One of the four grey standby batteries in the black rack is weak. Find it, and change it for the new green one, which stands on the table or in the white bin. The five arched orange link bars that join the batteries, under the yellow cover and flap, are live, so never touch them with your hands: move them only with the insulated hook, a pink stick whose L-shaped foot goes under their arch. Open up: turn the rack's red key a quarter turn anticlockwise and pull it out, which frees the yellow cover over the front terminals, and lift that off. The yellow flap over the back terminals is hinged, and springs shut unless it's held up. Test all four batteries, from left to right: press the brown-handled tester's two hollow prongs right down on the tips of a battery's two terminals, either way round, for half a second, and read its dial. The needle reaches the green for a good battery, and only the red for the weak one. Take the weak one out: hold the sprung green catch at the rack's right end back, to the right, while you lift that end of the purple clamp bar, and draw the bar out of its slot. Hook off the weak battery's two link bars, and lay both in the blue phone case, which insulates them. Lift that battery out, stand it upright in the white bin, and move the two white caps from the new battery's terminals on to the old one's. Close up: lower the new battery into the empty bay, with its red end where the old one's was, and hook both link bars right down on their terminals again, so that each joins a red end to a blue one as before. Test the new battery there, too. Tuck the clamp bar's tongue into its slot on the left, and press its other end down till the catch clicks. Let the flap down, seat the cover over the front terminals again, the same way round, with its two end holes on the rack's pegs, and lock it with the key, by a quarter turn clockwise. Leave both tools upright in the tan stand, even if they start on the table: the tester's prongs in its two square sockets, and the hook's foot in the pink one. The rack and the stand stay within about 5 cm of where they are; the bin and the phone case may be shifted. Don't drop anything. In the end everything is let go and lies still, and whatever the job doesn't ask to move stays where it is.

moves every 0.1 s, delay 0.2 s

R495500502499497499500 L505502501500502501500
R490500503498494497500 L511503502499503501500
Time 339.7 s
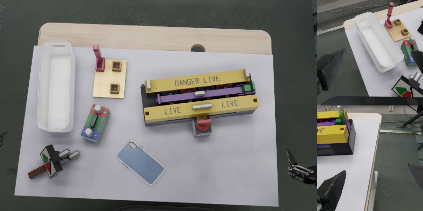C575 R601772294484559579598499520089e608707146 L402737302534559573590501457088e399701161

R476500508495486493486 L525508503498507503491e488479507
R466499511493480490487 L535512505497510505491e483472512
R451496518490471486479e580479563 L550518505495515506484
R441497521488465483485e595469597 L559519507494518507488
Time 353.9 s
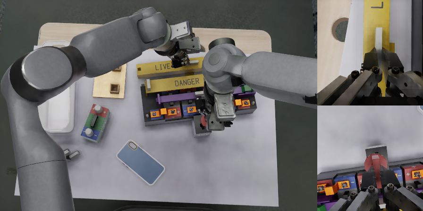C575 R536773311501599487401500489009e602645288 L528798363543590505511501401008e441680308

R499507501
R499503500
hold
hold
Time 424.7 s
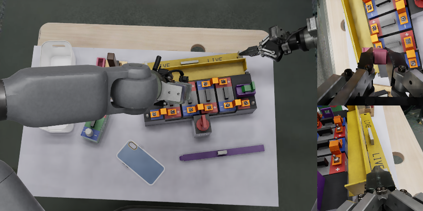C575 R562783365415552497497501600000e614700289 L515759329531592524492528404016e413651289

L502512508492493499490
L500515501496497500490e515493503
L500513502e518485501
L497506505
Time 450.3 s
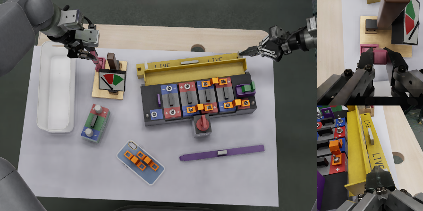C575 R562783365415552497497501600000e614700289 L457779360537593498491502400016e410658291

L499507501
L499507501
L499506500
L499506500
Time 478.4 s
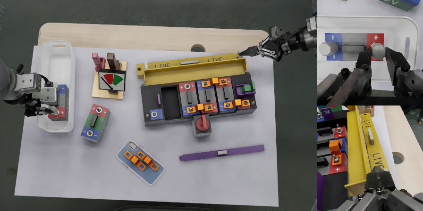C575 R562783365415552497497501600000e614700289 L426784322527596501502501400019e381657254

L500505500
L500505500
L500505500
L500505500
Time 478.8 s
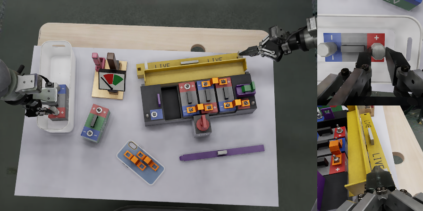C575 R562783365415552497497501600000e614700289 L426786322527596501502501400019e381658254

L500505500
L500505500
L500505501
L501503500
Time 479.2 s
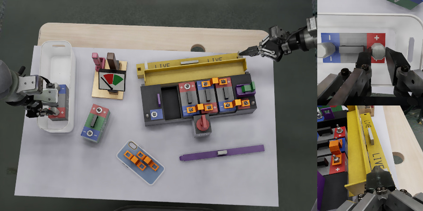C575 R562783365415552497497501600000e614700289 L426788322527596501502501400019e382658256

hold
hold
hold
hold
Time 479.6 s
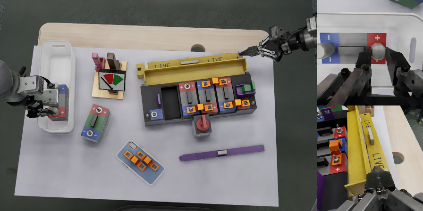C575 R562783365415552497497501600000e614700289 L426789322527596501502501400019e382658256

L500500500500499501514
L500500500500499501514
L500500500500500500512
L500500501500500500505
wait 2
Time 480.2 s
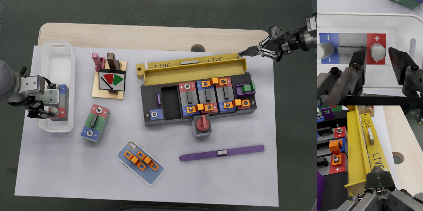C575 R562783365415552497497501600000e614700289 L427789322526597501503501400031e382658256

hold
L499493500
L499487500
L502482500502506500500
L503481499503511501500
L509482497506527504500
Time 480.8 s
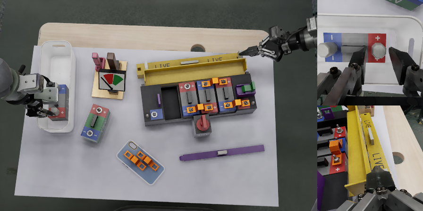C575 R562783365415552497497501600000e614700289 L426785322526597501500501400032e382656255

L513485496509542506500
L517488493509549507500
L517491493509550507500e504493503
L518494493508551507500e504497504
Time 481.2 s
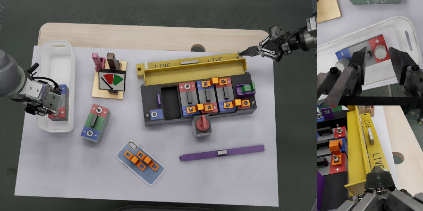C575 R562783365415552497497501600000e614700289 L429780321519598501457509410032e384653255

L519497493507552507500
L519500492505552507505
L519502492504552507505
L518503492503552508507
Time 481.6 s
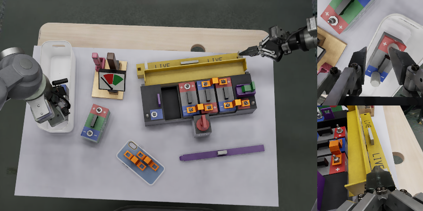C575 R562783365415552497497501600000e614700289 L435778320507600502404507474033e387650259

L519503491501552509500
L519503492499552509506e549458532
L516503492498552510500e559453533
L509503492497551511505
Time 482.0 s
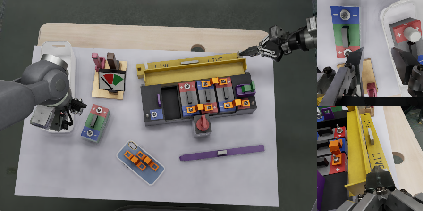C575 R562783365415552497497501600000e614700289 L442779319498600504408497540039e393647266

L512504491495550510500
L515506492493551510505e560477525
L516506493493551511500e578470525
L508504495494545511500
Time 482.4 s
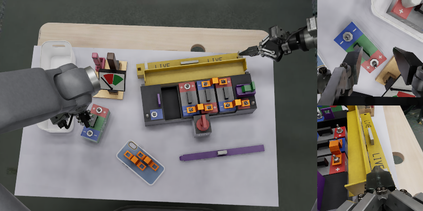C575 R562783365415552497497501600000e614700289 L448780317487599504462491592044e412635277

L507504495495539509500
L505503497497526506500e532494506
L503502496497516504500
L500501498499507502500
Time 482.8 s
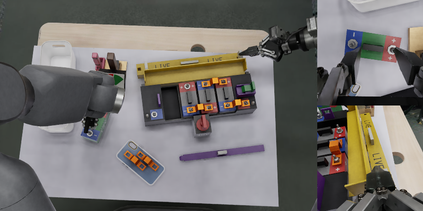C575 R562783365415552497497501600000e614700289 L453782316478597507524498597047e436627285

hold
hold
hold
hold
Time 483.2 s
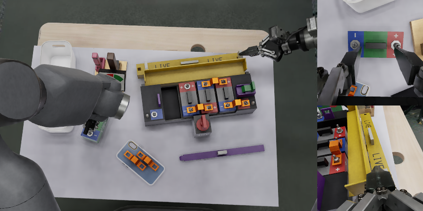C575 R562783365415552497497501600000e614700289 L454782316476597508533500594047e440627286

L498505500
L498510500
L498519500
L498525501e495524517
L498521500e493521514
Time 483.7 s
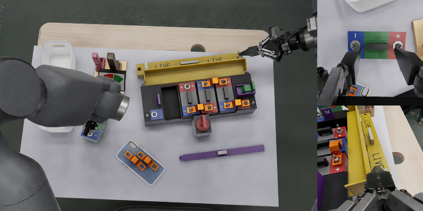C575 R562783365415552497497501600000e614700289 L454785315477597508533500594047e440628288

L501514500
L502506502500500500460
L500502501500500500460
L500500502500501500463
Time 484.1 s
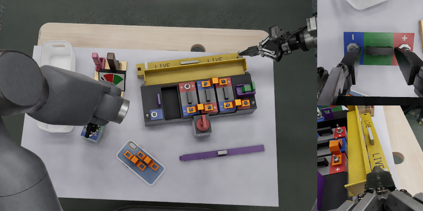C575 R562783365415552497497501600000e614700289 L453792315476597508533501595038e438635292

L500500501500501500465
L500500501500500500465
L500500501500500500465
hold
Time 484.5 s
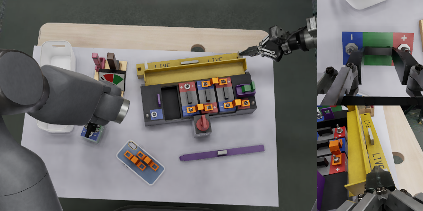C575 R562783365415552497497501600000e614700289 L453792315476597508533501594036e438634292

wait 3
L500494501
L500488501
L504478502502493499490
L509471504503486497490
L518462506505475494490
L522455509507466493490
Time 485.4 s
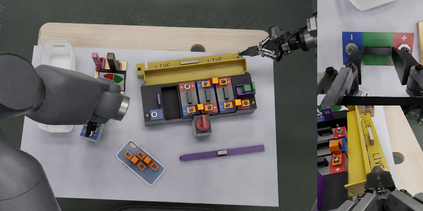C575 R562783365415552497497501600000e614700289 L454786315477597506523499597036e436631288

L529454511508459491490e493476474
L532456512508454490490e506473475
L530464515507451492490
L530471516506448492490
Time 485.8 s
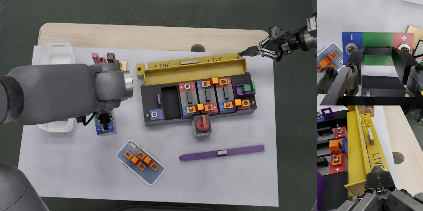C575 R562783365415552497497501600000e614700289 L464770316486599503466492594036e432624280

L532481514505446491490e540478489
L532486515504442491490e541482491
L530490516503439492490e533489496
L531492516502438492490e522495500
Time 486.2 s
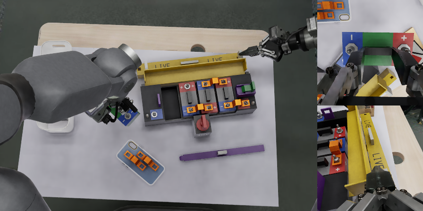C575 R562783365415552497497501600000e614700289 L474764318494600501421495562036e438618277

L533493514500437492490e512501504
L534494513499437492490
L535495510496439491490
L533496510495442492490e478519517
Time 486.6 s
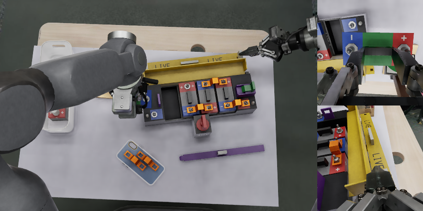C575 R562783365415552497497501600000e614700289 L486762323504600502400504491036e445617277

L531499512494447493490e464528523
L535501507493451490490
L534505508493453491490
L530508510492453492490e483530521
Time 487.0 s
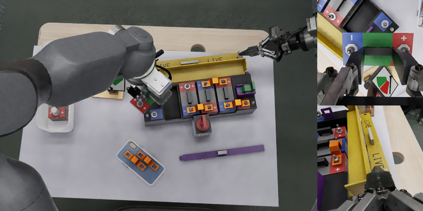C575 R562783365415552497497501600000e614700289 L499761326514599502440510421036e440623283

L525514509492461494490e485532522
L523516506493468494490
L515520504497481496490
L507523503499492498490
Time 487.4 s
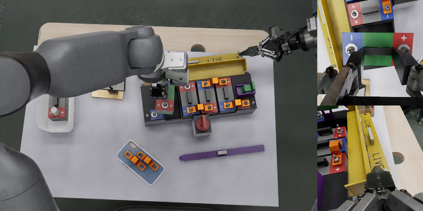C575 R562783365415552497497501600000e614700289 L510766330522597503499503400036e436633290

L503519500e511507507
L502514501e512501504
L500505503
L500500504
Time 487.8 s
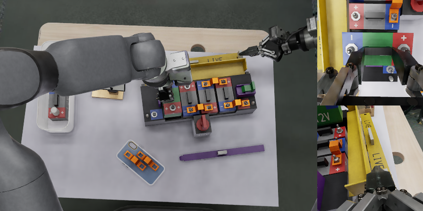C575 R562783365415552497497501600000e614700289 L513774330525597503512500401036e437639295

L501499502
L502498502
L502498502
L501498502
L501499502
L501499502
L502498502
L502498502
L501498502
L501499502
L502499502
L502498502
L501498502
L501498501
L501498501
L502498501
L502498502
L501498502
L501498502
L501498502
L501498502
L501498502
L501498502
L502500501
L502502501500500499490
L501504500
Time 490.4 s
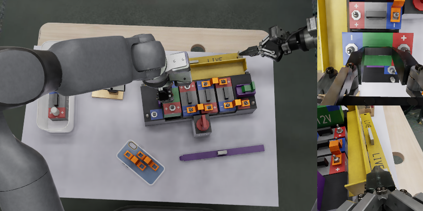C575 R562783365415552497497501600000e614700289 L512775331524597503512500401036e438639295

L500506499
L500507499
L500508500
L500509500
